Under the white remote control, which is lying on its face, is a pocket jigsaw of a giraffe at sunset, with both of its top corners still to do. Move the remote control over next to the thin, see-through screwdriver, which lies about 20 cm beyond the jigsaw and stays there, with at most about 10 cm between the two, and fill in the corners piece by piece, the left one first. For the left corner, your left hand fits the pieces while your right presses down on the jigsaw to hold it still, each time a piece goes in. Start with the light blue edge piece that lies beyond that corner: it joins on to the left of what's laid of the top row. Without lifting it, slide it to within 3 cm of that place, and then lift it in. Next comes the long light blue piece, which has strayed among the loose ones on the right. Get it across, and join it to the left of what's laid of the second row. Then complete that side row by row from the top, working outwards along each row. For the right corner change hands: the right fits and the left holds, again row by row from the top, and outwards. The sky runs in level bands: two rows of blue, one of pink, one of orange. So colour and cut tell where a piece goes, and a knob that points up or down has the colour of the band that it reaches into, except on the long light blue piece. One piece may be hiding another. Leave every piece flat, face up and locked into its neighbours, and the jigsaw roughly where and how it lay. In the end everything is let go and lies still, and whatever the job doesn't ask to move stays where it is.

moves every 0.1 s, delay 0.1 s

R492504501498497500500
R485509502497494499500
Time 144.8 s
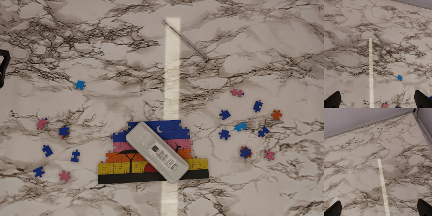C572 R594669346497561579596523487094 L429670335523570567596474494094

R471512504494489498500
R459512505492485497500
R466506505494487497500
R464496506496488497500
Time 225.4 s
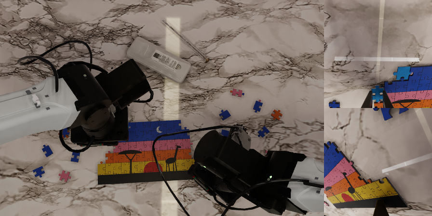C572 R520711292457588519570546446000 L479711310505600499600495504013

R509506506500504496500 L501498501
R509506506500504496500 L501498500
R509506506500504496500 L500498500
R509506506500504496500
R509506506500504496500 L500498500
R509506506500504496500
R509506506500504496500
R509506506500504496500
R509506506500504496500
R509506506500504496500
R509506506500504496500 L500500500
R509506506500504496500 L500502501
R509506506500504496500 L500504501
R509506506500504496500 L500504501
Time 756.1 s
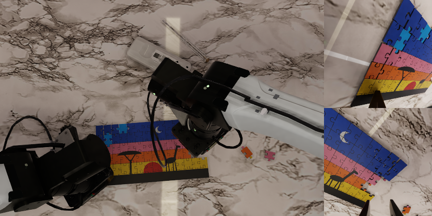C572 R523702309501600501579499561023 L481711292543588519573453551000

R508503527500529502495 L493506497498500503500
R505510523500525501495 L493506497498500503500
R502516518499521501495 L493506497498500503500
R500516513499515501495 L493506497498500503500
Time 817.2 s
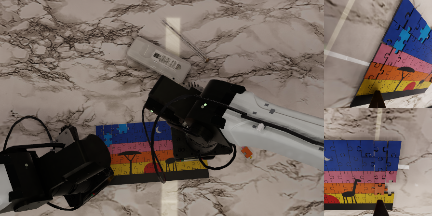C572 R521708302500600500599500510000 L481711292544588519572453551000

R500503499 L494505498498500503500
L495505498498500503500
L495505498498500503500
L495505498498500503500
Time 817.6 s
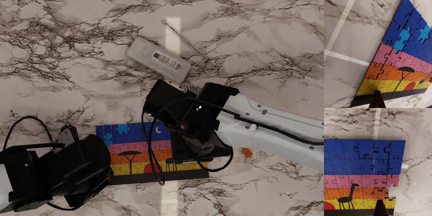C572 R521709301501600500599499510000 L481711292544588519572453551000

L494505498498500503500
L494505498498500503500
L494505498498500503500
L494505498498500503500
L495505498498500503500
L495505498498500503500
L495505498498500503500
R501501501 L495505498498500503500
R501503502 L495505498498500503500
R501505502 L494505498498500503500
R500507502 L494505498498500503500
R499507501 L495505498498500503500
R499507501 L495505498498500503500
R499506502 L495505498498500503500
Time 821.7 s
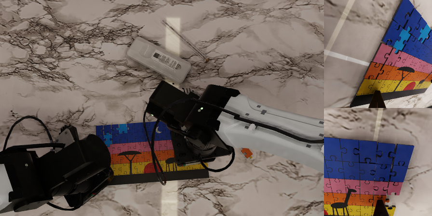C572 R521712301499600499598501518000 L481711292544588519572453551000

R501499501 L494505498498500503500
R501499501 L494505498498500503500
R501499501 L495505498498500503500
R501499501 L495505498498500503500
R501499501 L495505498498500503500
L494505498498500503500
L494505498498500503500
L495505498498500503500
R500499500 L495505498498500503500
R499499499 L495505498498500503500
R499496499 L495505498498500503500
R499493499 L495505498498500503500
R499493499 L494505498498500503500
R498493499 L494505498498500503500
R498482500 L495505498498500503500
R497471500 L495505498498500503500
R497463500 L494505497498500503500
R493455501 L494505498498500503500
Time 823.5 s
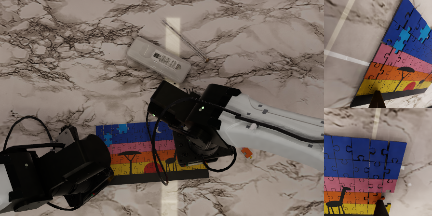C572 R523710301502600498598498518000 L481711292544588519572453551000

R492460501502500503500 L494505498498500503500
R494468500 L494505498498500503500
R495482499 L494505498498500503500
R493490500 L494505498498500503500
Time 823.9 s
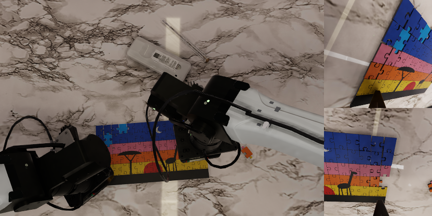C572 R523703301502600499598498518000 L481711292544588519572453551000

R490493501 L494505498498500503500
R490496501501500503500 L495505498498500503500
R489499501501500503500 L494505498498500503500
R490502501 L495505498498500503500
R490502501 L494505497498500503500
R491502500 L495505498498500503500
R492502500 L494505498498500503500
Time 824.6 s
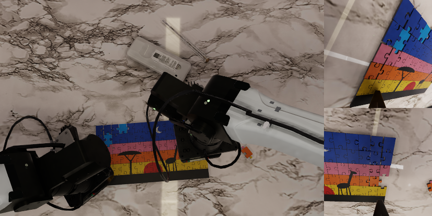C572 R523703302501600500598499518000 L481711292544588519572453551000

R493502499 L494505498498500503500
R493502499 L494505498498500503500
R493501499 L495505498498500503500
R494502499 L495505497498500503500
R495502499 L494505498498500503500
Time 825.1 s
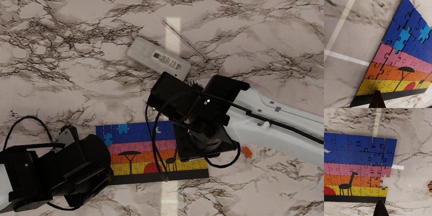C572 R522703302501600500598499518000 L481711292544588519572453551000

R495501500 L494505498498500503500
R496500500 L494505498498500503500
R496498500 L494505498498500503500
R496497500 L495505497498500503500
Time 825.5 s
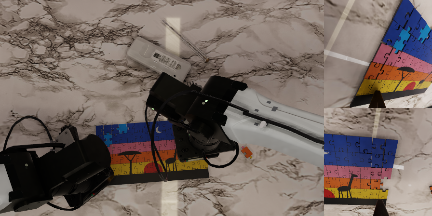C572 R522704302501600500598499517000 L481711292544588519572453551000

R496496500 L494505497498500503500
R496497500 L495505498498500503500
R497497500 L494505498498500503500
R498498499 L494505498498500503500
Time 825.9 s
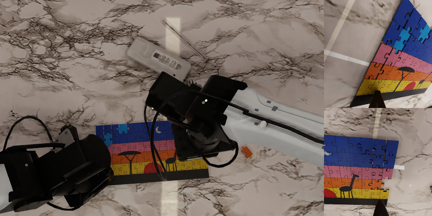C572 R521704302500600500599500517000 L481711292544588519572453551000

L495505498498500503500
L494505497498500503500
L494505498498500503500
R504495498500500500506 L494505498498500503500
R509490496500501500506 L494505498498500503500
R513490496500502500506 L494505498498500503500
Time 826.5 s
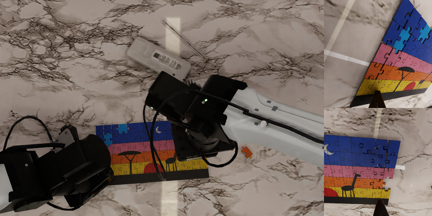C572 R521704302500600500599500517001 L481711292544588519572453551000

R518491496500503500500 L495505498498500503500
R518499498500504500505 L494505497498500503500
R519509499499504499505 L494505498498500503500
R515516500499504498500 L494505498498500503500
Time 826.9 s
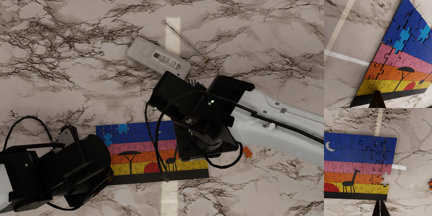C572 R523702301499600500599501516002 L481711292544588519572453551000

R512517503499505499500 L494505497498500503500
R511516503499505499500 L495505498498500503500
R511517503499504499500 L494505498498500503500
R512518502499504498500 L494505498498500503500
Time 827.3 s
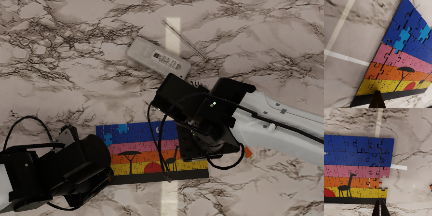C572 R523704302498600501599502513002 L481711292544588519572453551000

R512517501499503497500 L494505498498500503500
R512518500498504497500 L494505498498500503500
R512519500498504497500 L494505497498500503500
R513518499498504497500 L495505497498500503500
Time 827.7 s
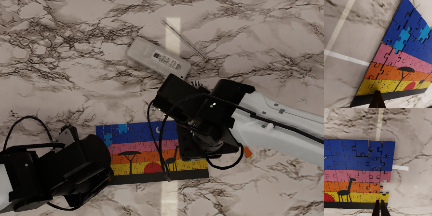C572 R523706302497600501599503512002 L481711292544588519572453551000

R513515499498503497500 L494505498498500503500
R513512499498502497500 L494505498498500503500
R513511499498502497500 L494505498498500503500
R513511499498502496500 L494505498498500503500
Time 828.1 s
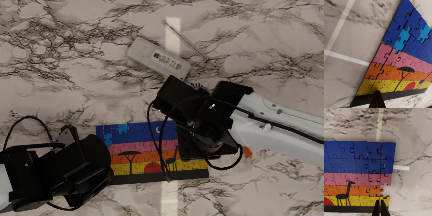C572 R523707302497600501599503511002 L481711292544588519572453551000

R514511499498502496500 L494505498498500503500
R512510499498502497500 L494505498498500503500
R508506499 L494505497498500503500
R503502500 L494505497498500503500
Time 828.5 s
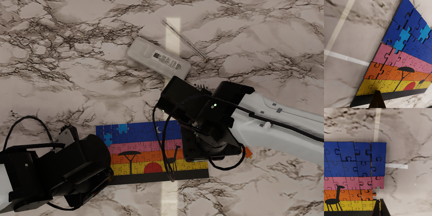C572 R526710302500600499600500509002 L481711292544588519572453551000

L494505498498500503500
L494505498498500503500
L494505498498500503500
L494505497498500503500
R500501500 L494505498498500503500
R500503501 L495505498498500503500
R500504501 L495505497498500503500
R501506500 L495505498498500503500
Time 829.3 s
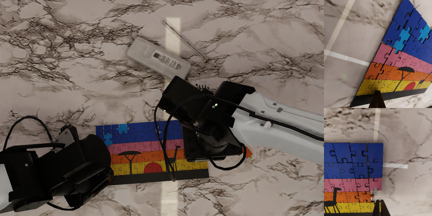C572 R526710302499600500600501509002 L481711292544588519572453551000

R502506500 L494505497498500503500
R502506500 L494505498498500503500
R501504500 L494505498498500503500
R501503500 L494505498498500503500
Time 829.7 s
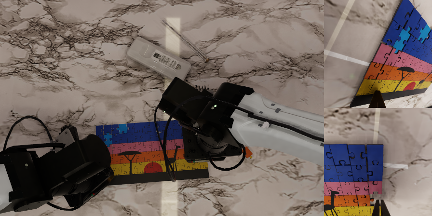C572 R526712302499600500600501509002 L481711292544588519572453551000

R501502500 L495505498498500503500
R501502500 L494505497498500503500
R501502500 L494505498498500503500
R501501499 L494505498498500503500
R502501499 L495505498498500503500
L494505498498500503500
L494505498498500503500
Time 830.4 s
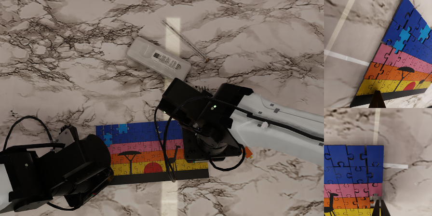C572 R526713302500600499600500509002 L481711292544588519572453551000

L494505497498500503500
L494505497498500503500
L494505498498500503500
L494505498498500503500
L494505497498500503500
L494505497498500503500
R499499501501500500510 L494505497498500503500
R499499501501500500510 L494505498498500503500
R499499501500500500506 L494505498498500503500
